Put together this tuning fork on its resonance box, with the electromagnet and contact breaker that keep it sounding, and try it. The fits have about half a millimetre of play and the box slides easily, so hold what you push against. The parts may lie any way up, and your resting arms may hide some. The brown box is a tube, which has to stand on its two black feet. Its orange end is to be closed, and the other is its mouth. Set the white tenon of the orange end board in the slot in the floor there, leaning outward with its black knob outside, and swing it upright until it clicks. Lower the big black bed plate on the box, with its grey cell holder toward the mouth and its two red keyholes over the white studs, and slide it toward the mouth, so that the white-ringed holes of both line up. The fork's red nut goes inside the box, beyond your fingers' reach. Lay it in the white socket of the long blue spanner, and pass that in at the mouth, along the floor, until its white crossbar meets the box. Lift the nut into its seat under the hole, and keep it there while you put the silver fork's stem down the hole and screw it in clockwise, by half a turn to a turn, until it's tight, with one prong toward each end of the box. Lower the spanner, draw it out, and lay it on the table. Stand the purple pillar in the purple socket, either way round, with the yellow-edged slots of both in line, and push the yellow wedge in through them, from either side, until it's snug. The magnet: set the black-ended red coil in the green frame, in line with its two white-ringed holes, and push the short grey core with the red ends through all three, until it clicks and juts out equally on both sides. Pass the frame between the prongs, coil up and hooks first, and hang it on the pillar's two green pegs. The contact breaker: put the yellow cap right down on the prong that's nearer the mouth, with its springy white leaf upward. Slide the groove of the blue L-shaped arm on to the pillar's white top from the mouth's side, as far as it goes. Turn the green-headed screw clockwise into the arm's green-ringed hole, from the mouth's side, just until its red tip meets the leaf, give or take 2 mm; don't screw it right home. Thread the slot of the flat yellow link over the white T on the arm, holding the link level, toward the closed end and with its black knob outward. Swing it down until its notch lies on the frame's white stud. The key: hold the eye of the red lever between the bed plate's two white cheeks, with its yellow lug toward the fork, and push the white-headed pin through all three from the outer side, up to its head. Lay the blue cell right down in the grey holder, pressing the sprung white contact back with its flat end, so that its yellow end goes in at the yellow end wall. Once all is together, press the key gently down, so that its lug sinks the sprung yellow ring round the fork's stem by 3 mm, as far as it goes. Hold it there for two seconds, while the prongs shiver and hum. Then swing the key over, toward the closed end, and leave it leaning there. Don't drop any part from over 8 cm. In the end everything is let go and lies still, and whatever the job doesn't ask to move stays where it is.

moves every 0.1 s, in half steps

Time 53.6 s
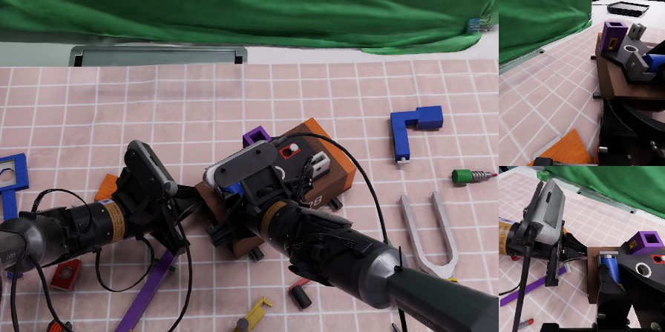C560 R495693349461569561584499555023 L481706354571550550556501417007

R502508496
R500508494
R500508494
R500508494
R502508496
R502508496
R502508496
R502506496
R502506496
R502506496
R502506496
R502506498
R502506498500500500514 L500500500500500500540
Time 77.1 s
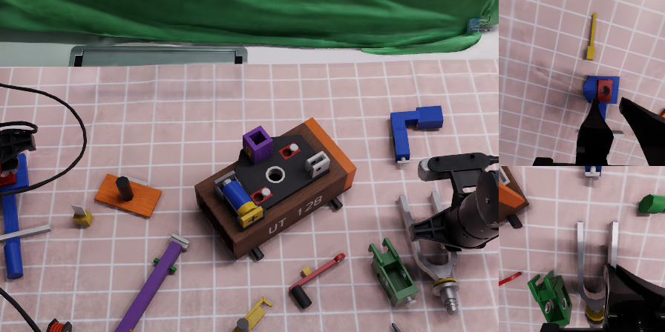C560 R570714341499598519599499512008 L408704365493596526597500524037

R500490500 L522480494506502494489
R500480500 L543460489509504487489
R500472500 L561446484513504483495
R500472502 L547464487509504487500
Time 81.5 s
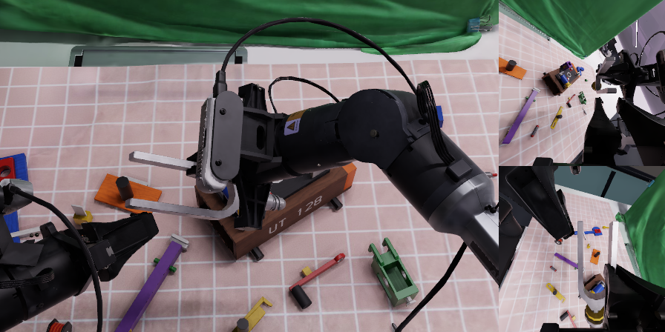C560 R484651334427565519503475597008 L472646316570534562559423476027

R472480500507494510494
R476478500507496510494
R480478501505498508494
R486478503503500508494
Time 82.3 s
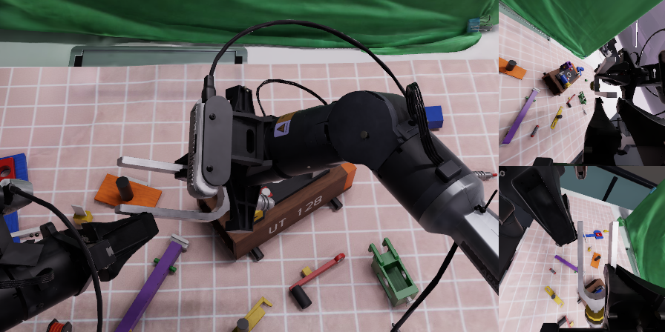C560 R481650333425563518500473596008 L472646316570534562559423476027

R494482504502502506494
R496488502
R498492502
R498496500
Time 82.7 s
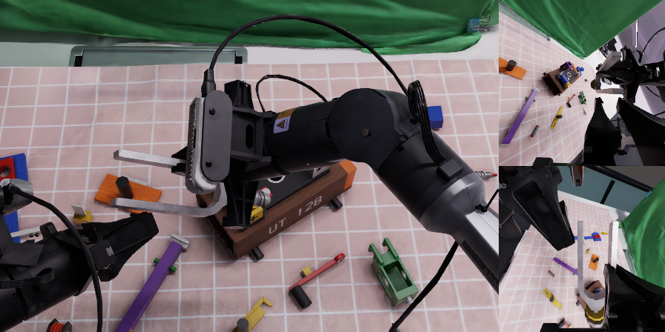C560 R480648334424562519501472596008 L472646316570534562559423476027

hold
hold
hold
L513506511
L525512518
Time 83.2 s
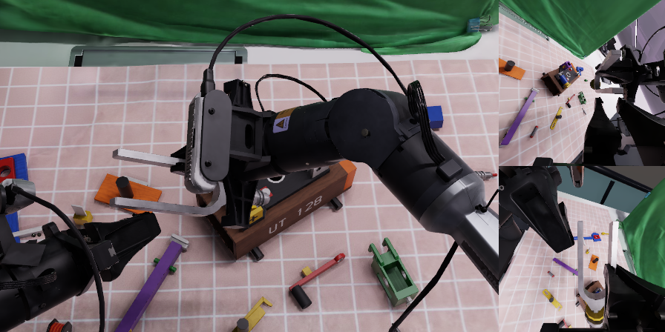C560 R480648334423561519501472596008 L474646316571534562559423475027

L528514524500500498500
L517512519
L513508515
L513508515
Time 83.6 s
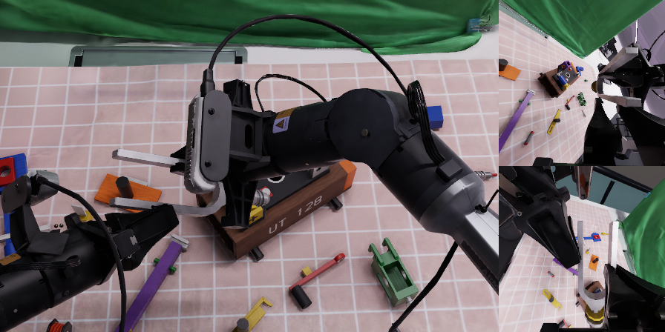C560 R480648334423561519501472596008 L477648319571534562558422476027

L509506511
L509504511
L511502511
L511502511
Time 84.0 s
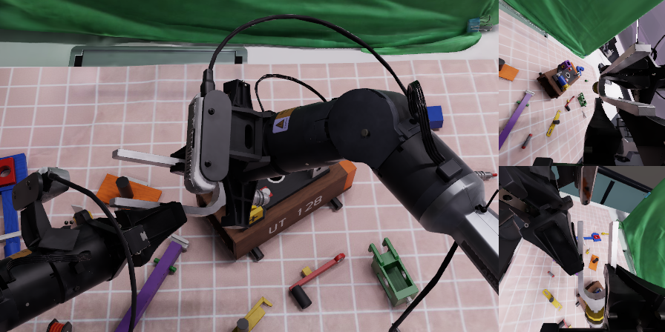C560 R480648334423561519501472596008 L479650321571535561558422477027

L511500513
L511498513
L511498513
L507494512
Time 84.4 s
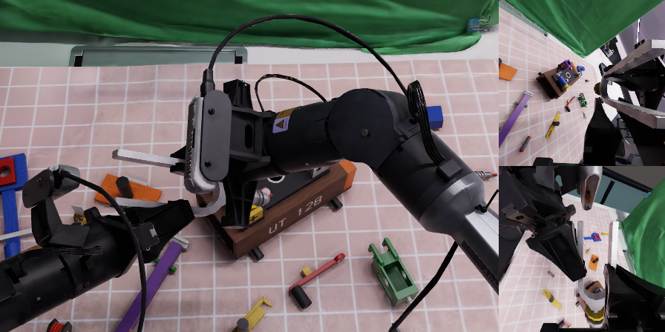C560 R480648334423561519501472596008 L480651322571535561559422477027

L505492508
L502490506
L502490504
L502490504
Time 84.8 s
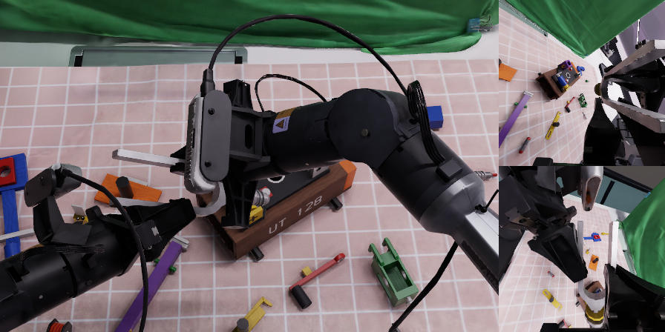C560 R480648334423561519501472596008 L481651322571535561558422477027

L500490504
L500492504
L500496502
hold
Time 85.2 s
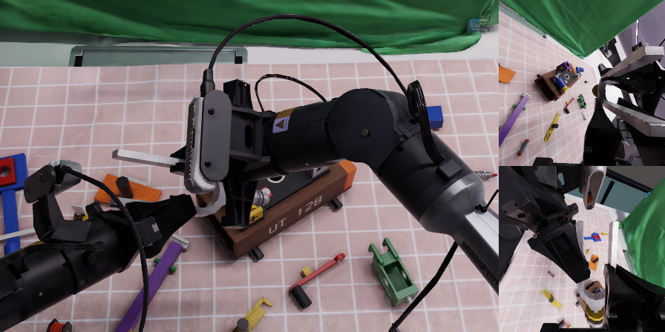C560 R480648334423561519501472596008 L481650323571534562558422477027

hold
hold
L500500500500500500473
L500500500500500500473
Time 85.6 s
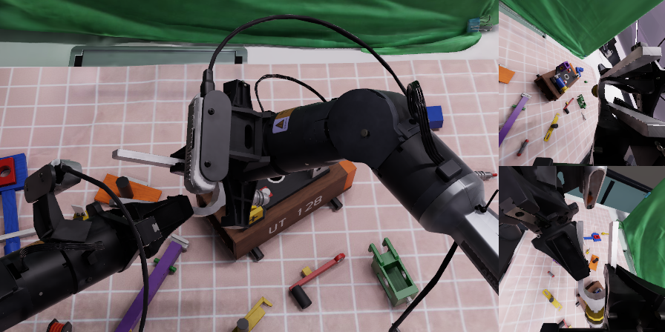C560 R480648334423561519501472596008 L481650323571534562558422476014

L500502500500500500488
L498502500500500500488
L500502500500500500488
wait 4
R500500500500500500532
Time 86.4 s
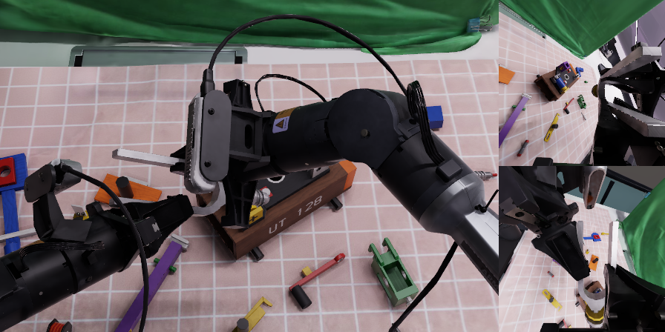C560 R480648334423561519501472596012 L481650323571534562558422476014

R500500500500500500532
R500500500500500500522
L498496500
L498494500
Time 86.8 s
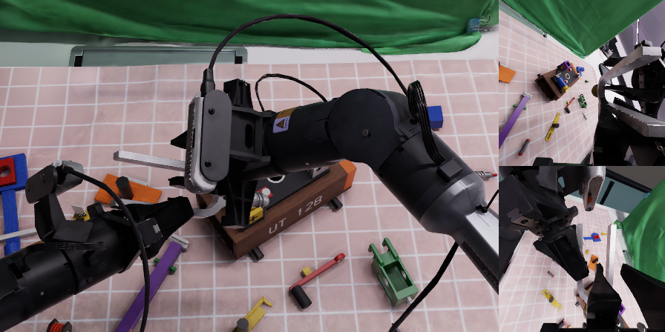C560 R480648334423561519502471596037 L481651323571535561559422477014

L500494500
L500494498
L500494498
L500496500
R512494497 L492482497509504511490
R522488494 L484470495516508523490
R533480492 L471476492523512534490
R541476489 L467490486523514538490
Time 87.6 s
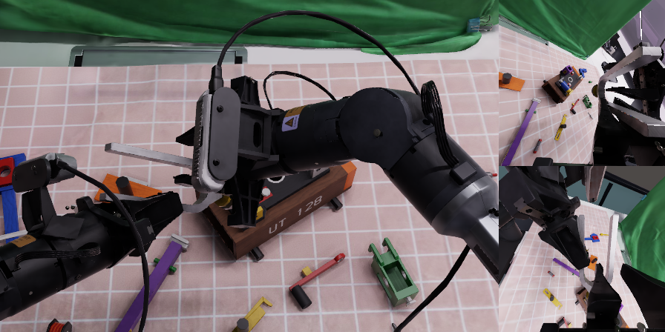C560 R483645333423560520502471596037 L478648323568538562566432469014

R556478474495498492500 L470506480521518539490
R567482459493496488500 L476510478519520537490
R557492462493496488500 L485506483514518527490
R553518456493498486500 L491504485514518523490
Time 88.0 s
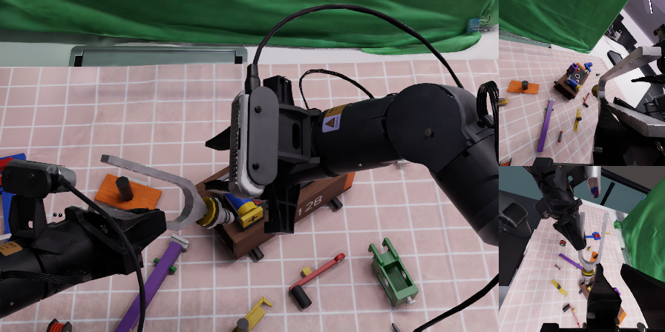C560 R491640327424562518500472596037 L474650319567546558573447457014

R549544450491498483500 L493502484514520523490
R548554446489498483500 L495502482514520523490
R540564447489498483500 L497502482514520523490
R532570448489496485500 L497502480514522523490
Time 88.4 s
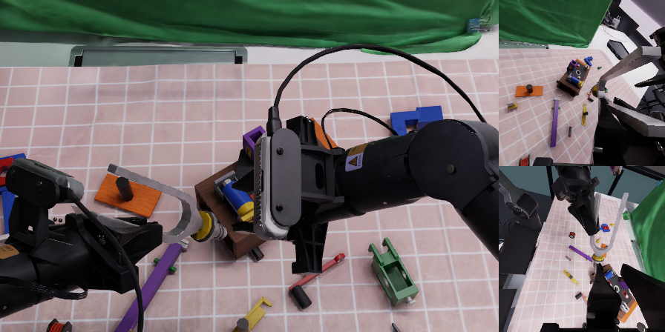C560 R497647319429569514498478598037 L474651317568550553573459446014

R525572452489496485500 L497502482514522521490
R513576459491498489500 L499502482514524521490
R503580464491498491500 L501502482512524523490
R500578470491498493500 L501502484512524521490
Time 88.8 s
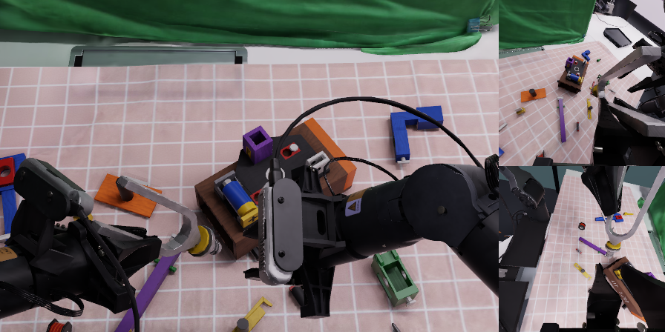C560 R500660311433574509497485599037 L474652314569554548569470434014

R494580474492498495500 L499504484510524521490
R490580477494498496500 L501508484510524521490
R488580479494498496500 L501510484507524520490
R491558487 L501514484508528523490
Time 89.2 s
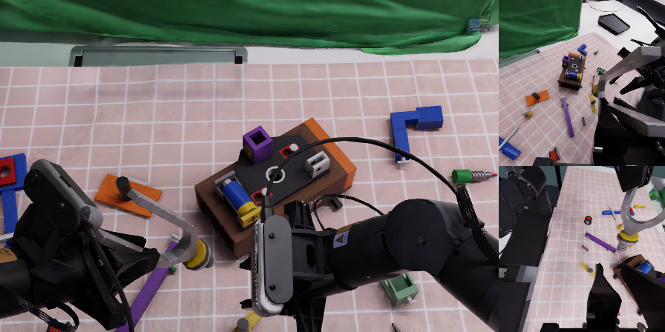C560 R498671307434575506496488599037 L473652311569559542563481424014

R496536494 L503514482510532525490
R498518498 L503516480510536529490
R500514498 L505520480510538529490
R500516498 L505524482508540529490
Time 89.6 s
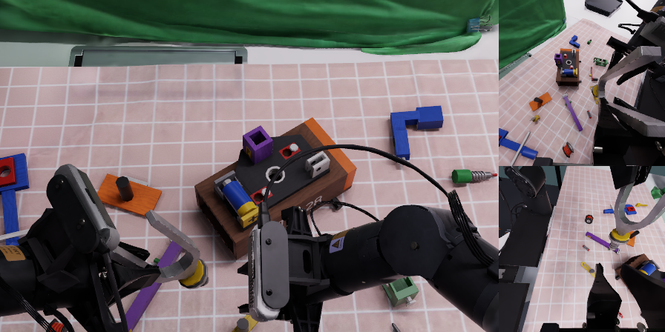C560 R498672307434575506496488599037 L474654308567567533548495413014

R500516498 L505526484508540527490
R502514498 L505532488508540527490
R502508498 L507536489508540527490
R500504498 L516550495508540527490
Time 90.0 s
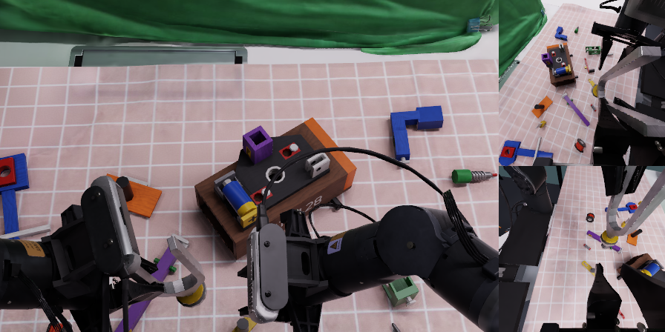C560 R498674307435575505495489599037 L475658306563574523531503405014

L520560499508538525490
L516548503505528518490
L513544507505518512490
L513544507505510508490
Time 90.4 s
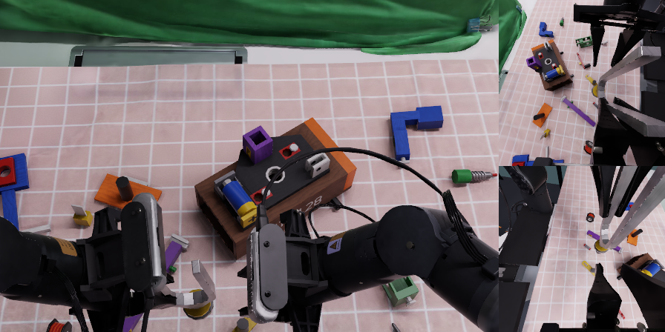C560 R498674307435575505495489599037 L478666305558580514511509401014

L512546505502508506490
L510542505502506506490
L508534505500506506490
L508530503500504504490
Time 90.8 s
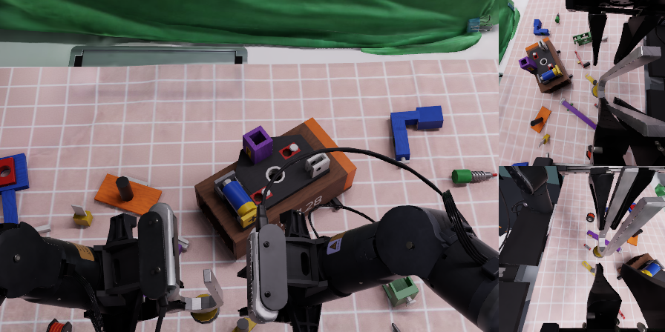C560 R498674307435575505495489599037 L480671306557581513508510401014

L506528504500504504490
L504528504
L506526502500504504490
L506524502
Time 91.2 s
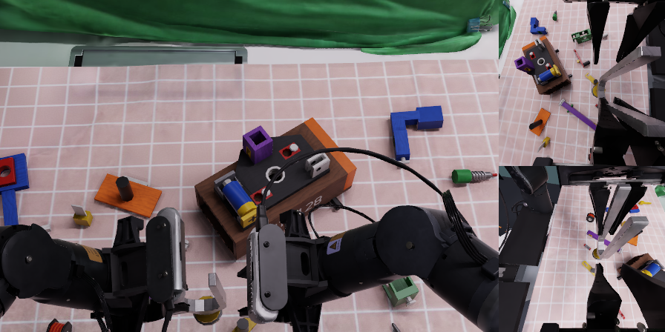C560 R498674307435575505495489599037 L481674306556582512506511401014

L504518502
L502514502
L502512500
L502510498
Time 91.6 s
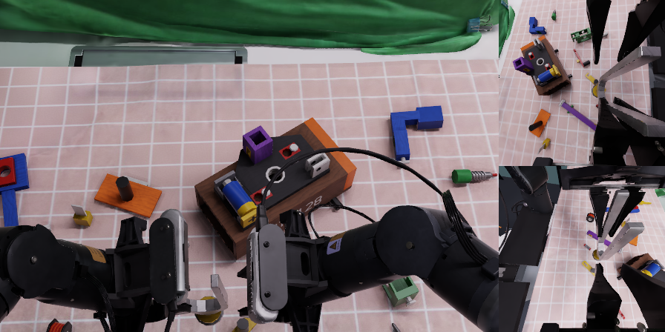C560 R498674307435575505495489599037 L481675306556582512505512401014

L502510498
L500510500
L500508500
L500504500
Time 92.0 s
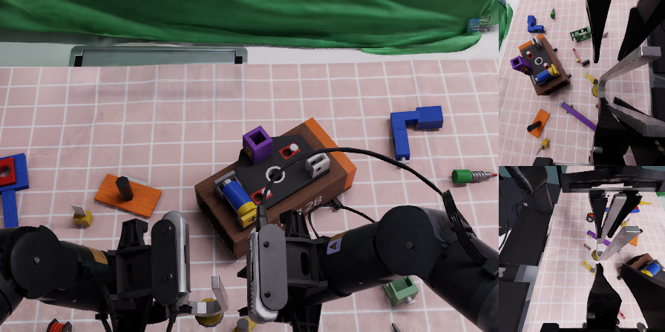C560 R498674307435575505495489599037 L481676306556582512505511401014

hold
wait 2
R492508501
R484518501
R478524502
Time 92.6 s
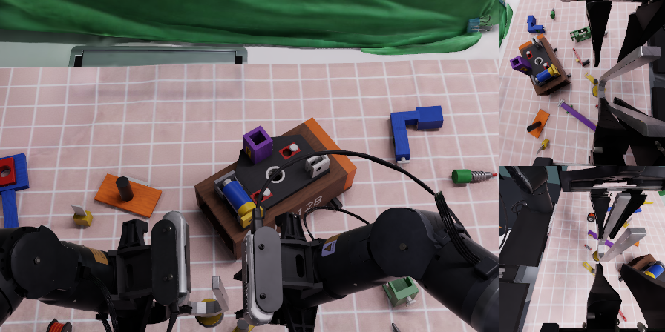C560 R496676306435576504495490599037 L481676306556582512505511401014

R478526504
R484518503
R486514505
R486512505
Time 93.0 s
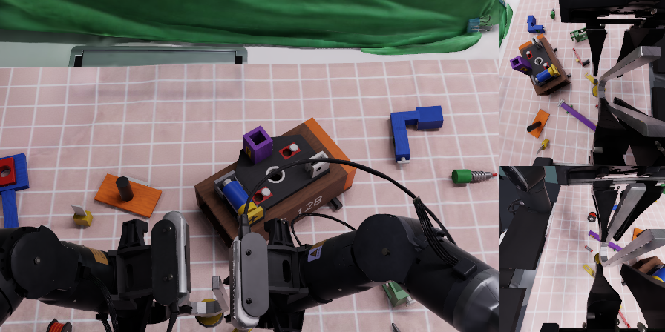C560 R494679306435576504495490599037 L481676306556582512505511401014

R486514505
R486512505
R488510505
R488510503
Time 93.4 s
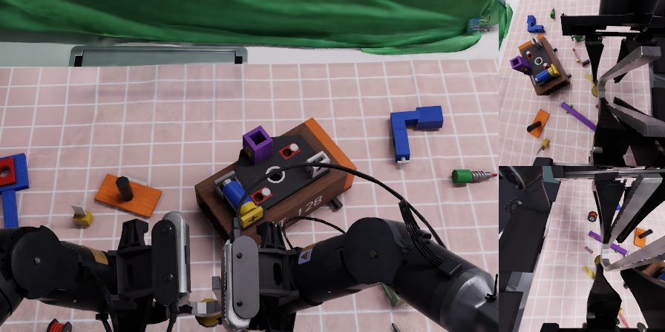C560 R492681307435576504495490599037 L481676306556582512505511401014

R488510505
R490510505
R494506504
R496500504
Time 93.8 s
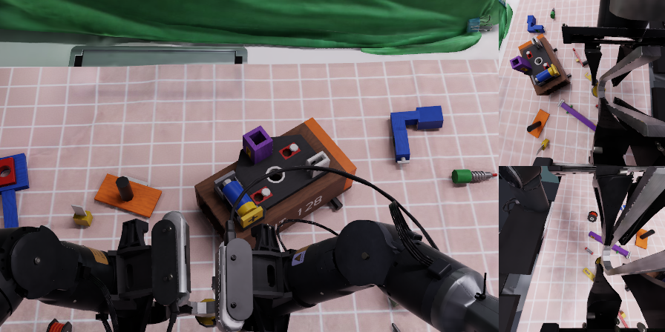C560 R490683307435576504495490599037 L481676306556582512505511401014

hold
hold
R498498502502500502463
R498500502502500502463
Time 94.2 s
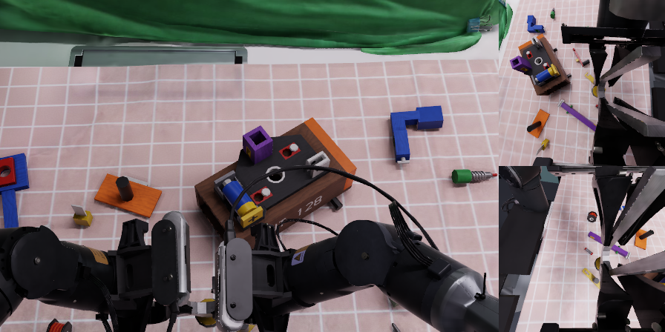C560 R490683307435575505495490599018 L481676306556582512505511401014

R500500500502500500478
R500500500500500500488
R500500500500500500488
R500500500500500500488
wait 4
L500500500500500500514
L500500500500500500508
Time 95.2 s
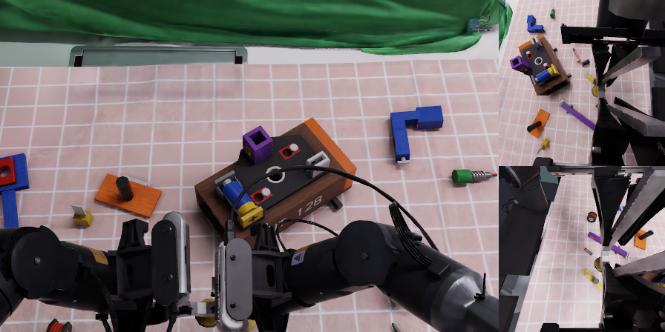C560 R490683307435575505495490599014 L481676306556582512505511401019

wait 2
R500496502
R500496502
R500496502
R500496500
L492488499
L484478495
R501474520502502504490 L477468492
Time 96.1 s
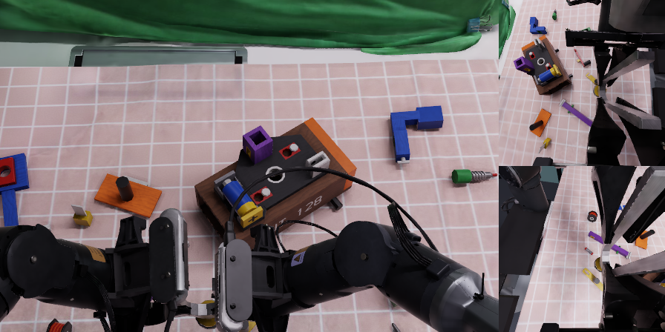C560 R490683307435576505495490599014 L481674306556582513505512401022

R505450540502506506490 L475462490
R506432552501508508490 L473462490
R513430563501510508490 L469468490498500504500
R518434577501514508490 L465476485494498506500
